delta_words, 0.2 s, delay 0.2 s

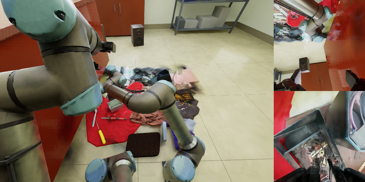R -219 808 762, 0 99 14, 54 -12 83, 17. L -164 200 424, -13 56 82, -99 -15 -6, 88. Camera 889, -2 73 68, 100 2 0

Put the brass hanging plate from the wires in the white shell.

R right 7 down 22 away 3 tipaway 4 ccw 12 tipleft 14 open 8 L right 0
